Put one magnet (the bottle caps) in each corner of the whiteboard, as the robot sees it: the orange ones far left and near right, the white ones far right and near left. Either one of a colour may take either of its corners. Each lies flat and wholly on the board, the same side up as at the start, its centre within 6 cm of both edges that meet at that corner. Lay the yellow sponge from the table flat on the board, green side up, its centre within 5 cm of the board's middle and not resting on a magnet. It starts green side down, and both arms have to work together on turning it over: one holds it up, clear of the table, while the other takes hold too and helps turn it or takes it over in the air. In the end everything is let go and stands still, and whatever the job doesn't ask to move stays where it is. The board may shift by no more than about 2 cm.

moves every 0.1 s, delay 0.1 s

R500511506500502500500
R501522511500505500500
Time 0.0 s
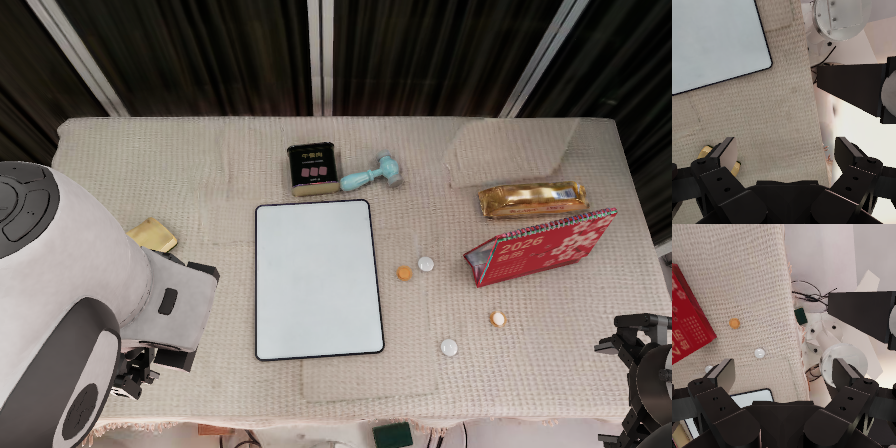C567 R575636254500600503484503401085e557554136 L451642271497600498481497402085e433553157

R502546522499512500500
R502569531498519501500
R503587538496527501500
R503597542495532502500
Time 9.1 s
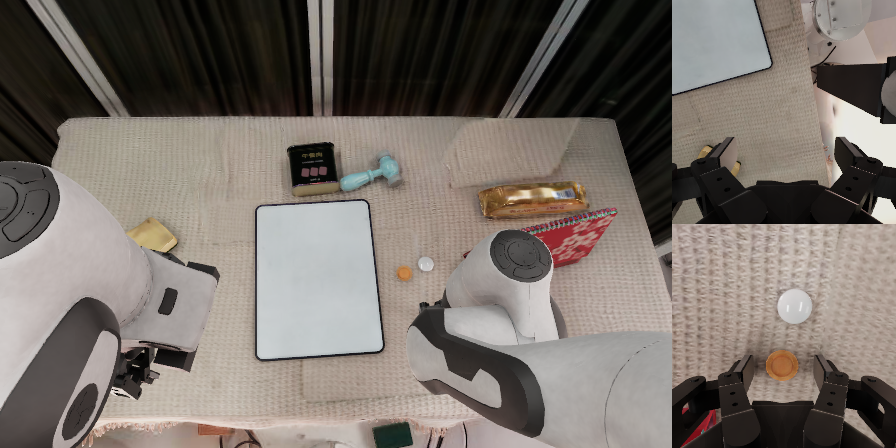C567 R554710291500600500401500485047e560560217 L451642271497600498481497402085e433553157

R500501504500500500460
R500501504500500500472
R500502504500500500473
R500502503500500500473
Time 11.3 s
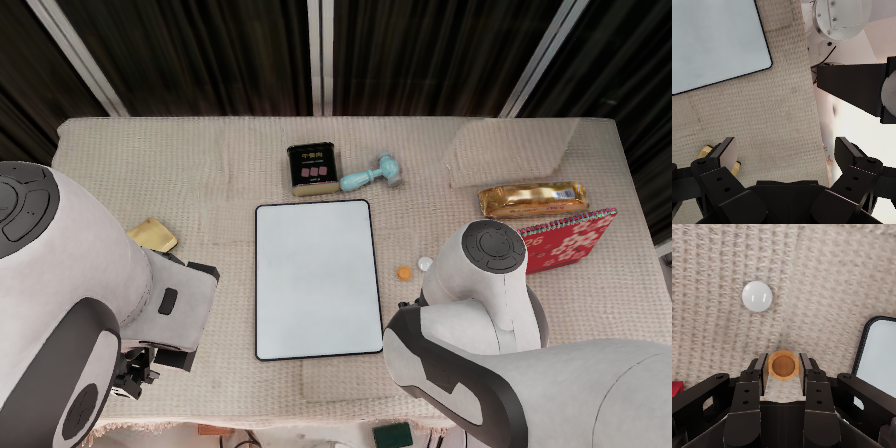C567 R540703290499600499403499474027e557557213 L451642271497600498481497402085e433553157

R432494478501484499490
R455505483500490498490
R472511490501495498490
R488514496501498497490
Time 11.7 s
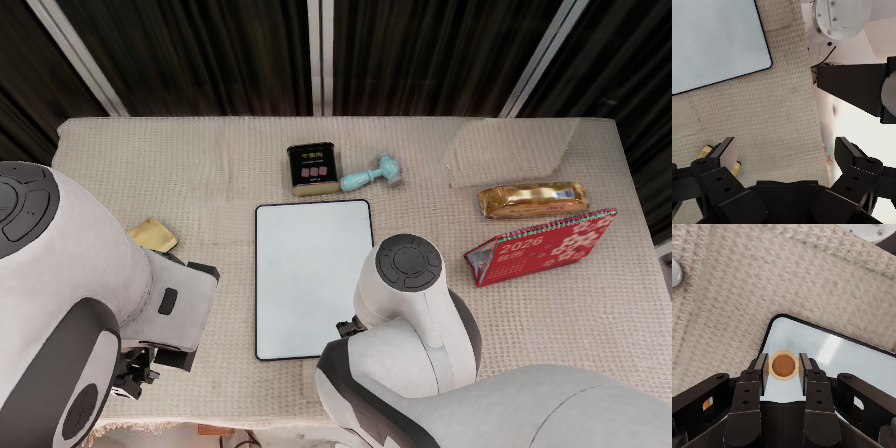C567 R517701284498600499409498458027e551556210 L451642271497600498481497402085e433553157

R495516501
R499514504
R501511505
R502508505
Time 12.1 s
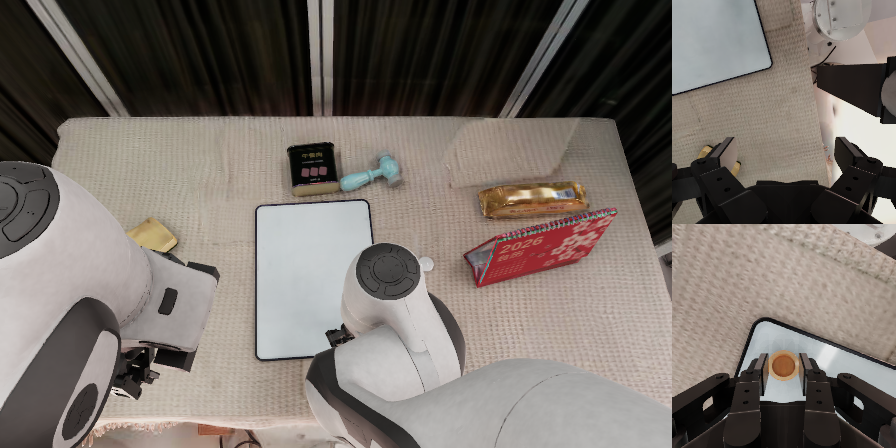C567 R514705283499600498410498457027e549558213 L451642271497600498481497402085e433553157

R502505504
R502503504503501499490
R501502503503501499490
R501502503
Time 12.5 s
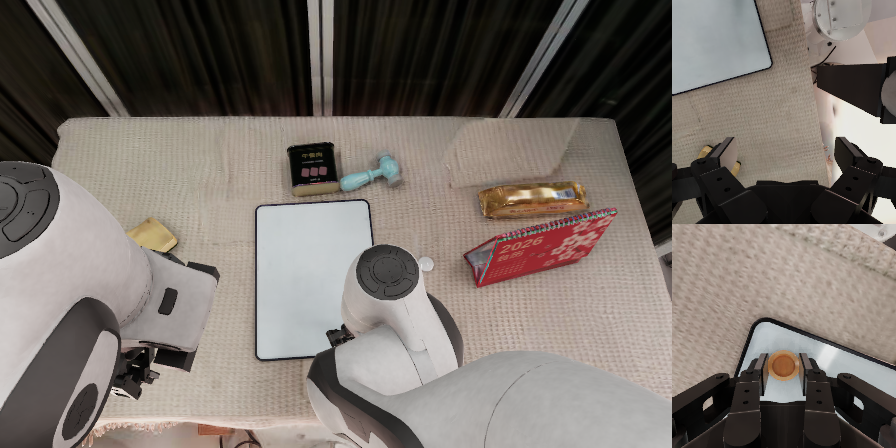C567 R515708283499600498410498457027e548560215 L451642271497600498481497402085e433553157

R501502503
R502501503
R502500503
R502499503
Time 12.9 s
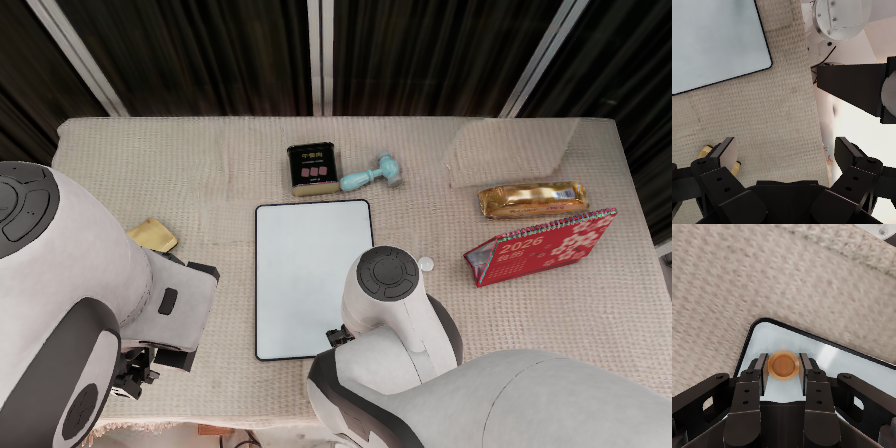C567 R515708283499600498410498457027e548560216 L451642271497600498481497402085e433553157

R502499503
R502499503
R501499502
hold
hold
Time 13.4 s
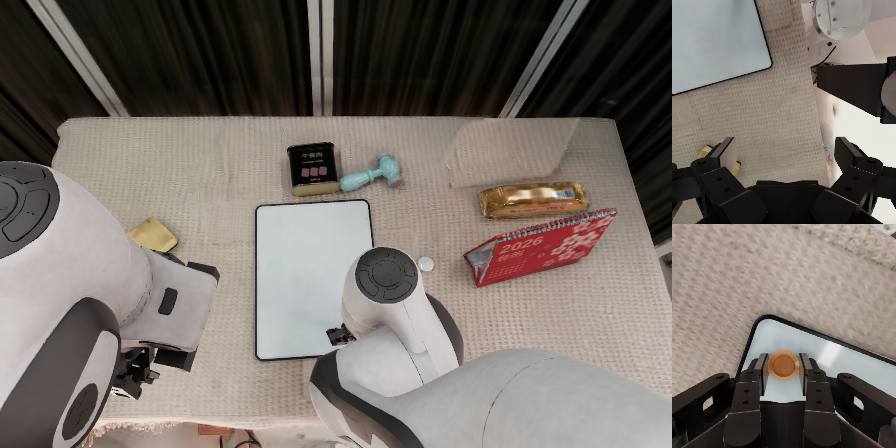C567 R515708284500600500409500458027e548560216 L451642271497600498481497402085e433553157

hold
hold
R501500498
R501500498
R501500498
R501500498
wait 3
R501499499500500500525
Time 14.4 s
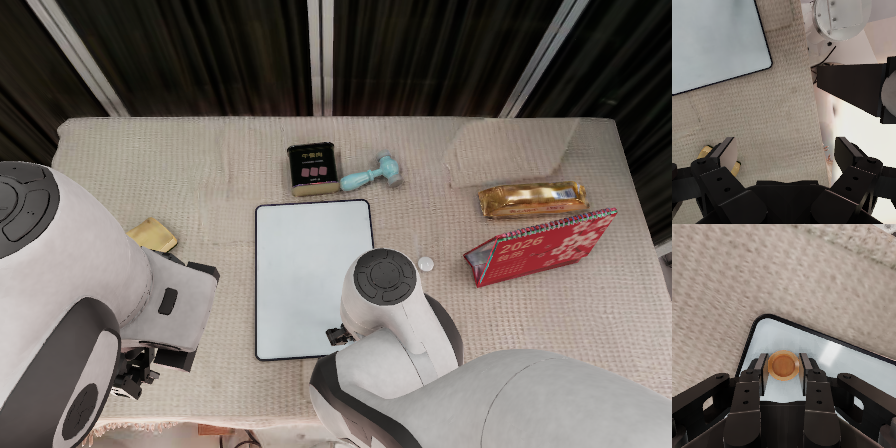C567 R515708284500600500409500458027e548560216 L451642271497600498481497402085e433553157

R501499499500500500525
R501498499500500500525
R501498499500500500517
R503486500500499500506
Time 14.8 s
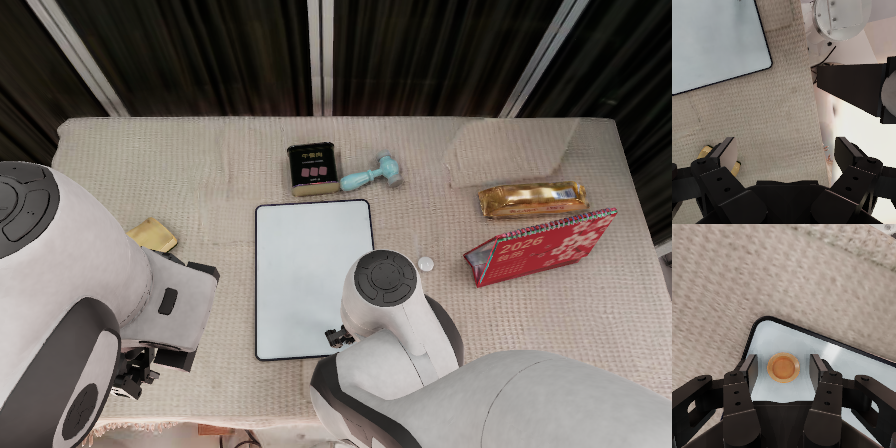C567 R515709284500600500409500458049e548560215 L451642271497600498481497402085e433553157

R505475500
R528468497500481500533
R551465491499463500533
R567474487499450500531
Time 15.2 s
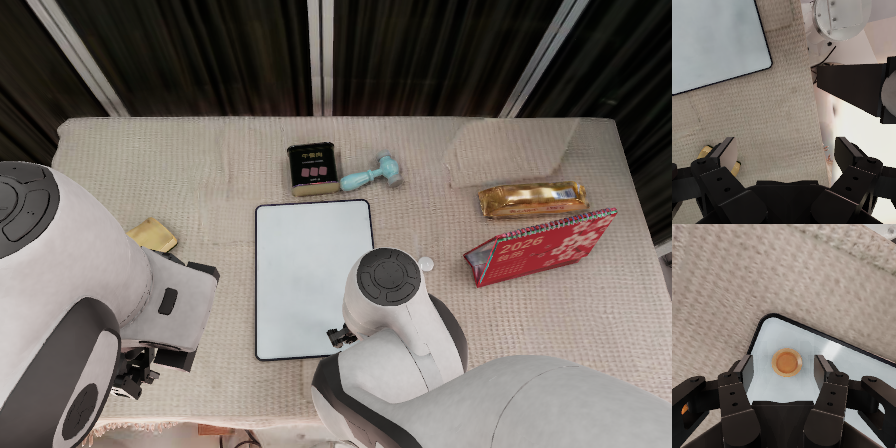C567 R517705284500600501414501450060e550558213 L451642271497600498481497402085e433553157

R558483486498459500519
R556493484498456500507
R534497487498467501500
R535504489499463501500
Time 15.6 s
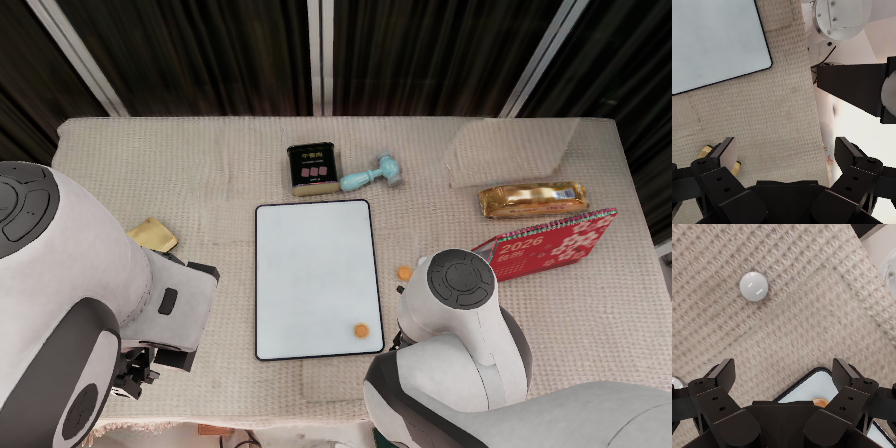C567 R536701281502600500444501417085e557554207 L451642271497600498481497402085e433553157

R542508490499460502500
R541512492500467502500
R539515493500477501500
R525517496500487501500
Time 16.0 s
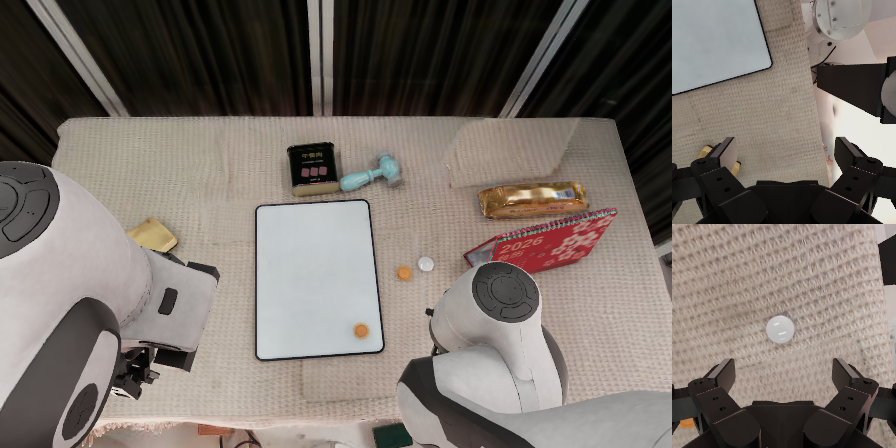C567 R548704278501600500475500403085e560554207 L451642271497600498481497402085e433553157

R513518499500492501500
R504517502499495501500
R501515504499497501500
R501511505
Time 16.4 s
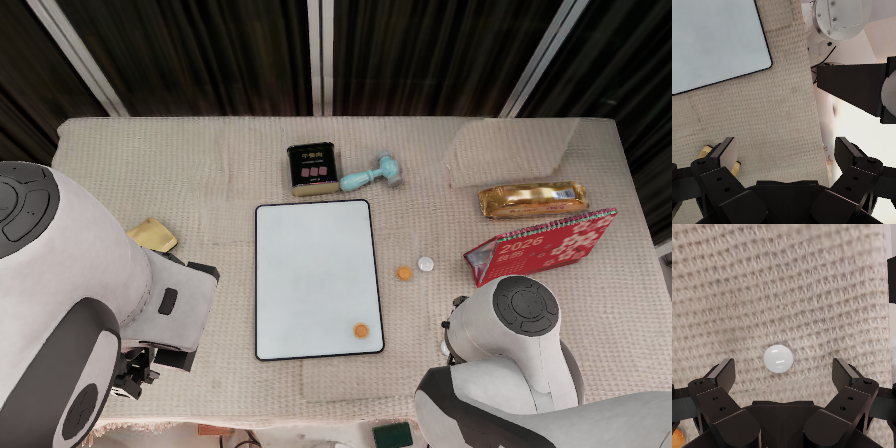C567 R553708276501600500482500402085e562555209 L451642271497600498481497402085e433553157

R502507507
R502504508
R502503508
R502503508
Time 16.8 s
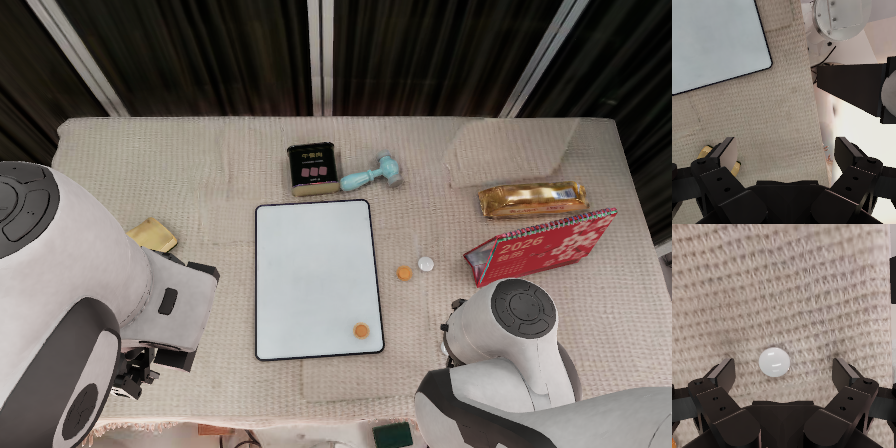C567 R553709275501600500483500402085e563556210 L451642271497600498481497402085e433553157

R502502508
R502503508
R501503506
R501503504
R501502501
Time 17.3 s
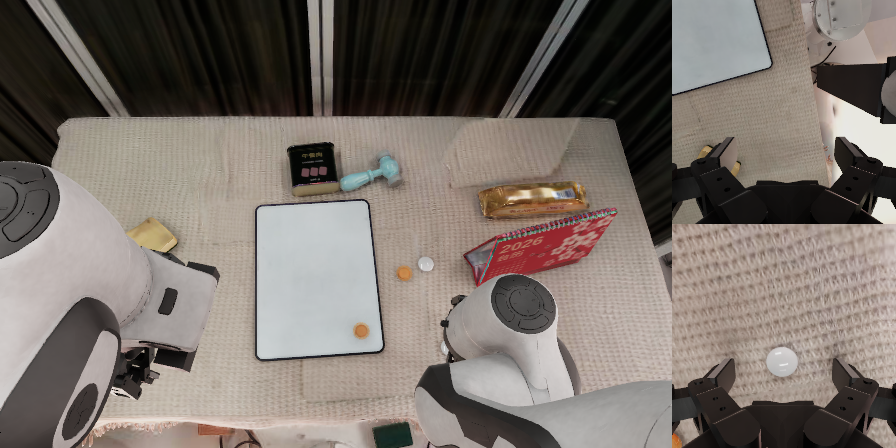C567 R553710277500600500484500401085e563556211 L451642271497600498481497402085e433553157

hold
hold
R500498498
R499497498
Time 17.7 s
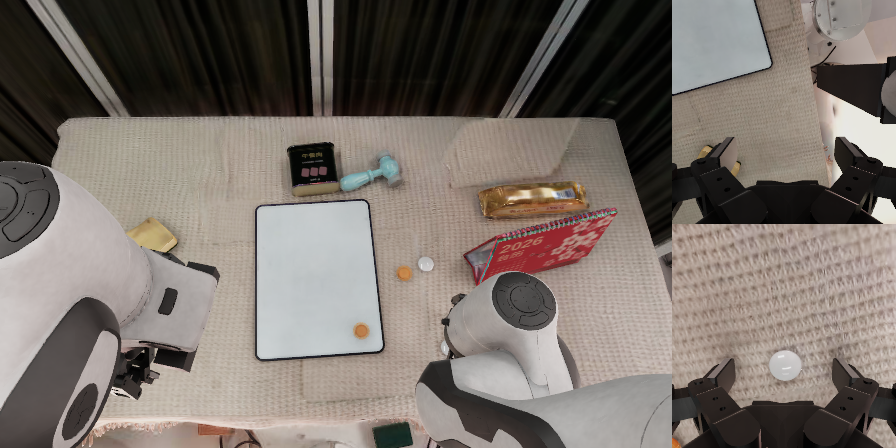C567 R553711278500600500484500401085e563557212 L451642271497600498481497402085e433553157

R499497498
R499497498
R499497498
R500497498
R500497499
R501497499
R501497499
R500498499
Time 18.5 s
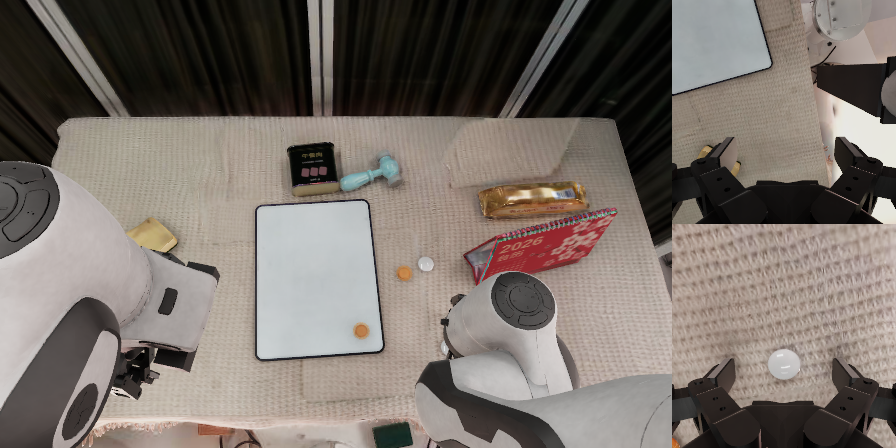C567 R553711277500600500484500401085e563557212 L451642271497600498481497402085e433553157

hold
hold
hold
hold
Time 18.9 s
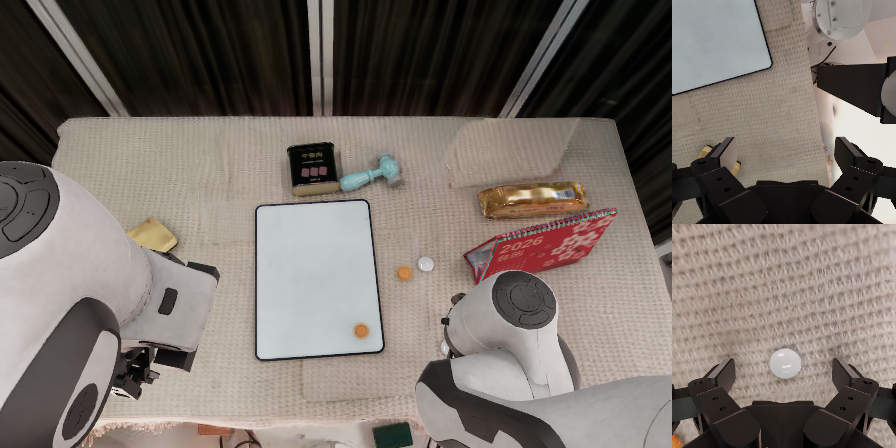C567 R553710278500600500484500401085e563556212 L451642271497600498481497402085e433553157

hold
R500500498500500500460
R500500498500500500460
R500500498501500500460
R500499499501500500460
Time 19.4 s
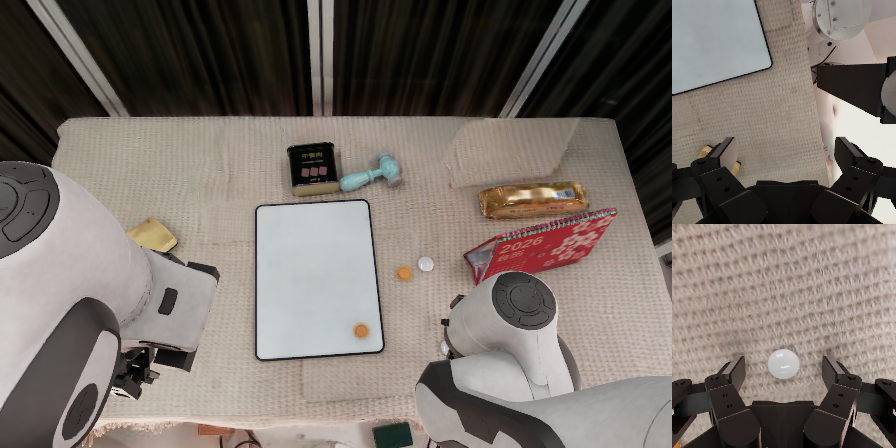C567 R553710277500600499484499401060e563556212 L451642271497600498481497402085e433553157

R500499500501500500460
R500499501501500500460
R499500500501500500473
R499501500500500500473
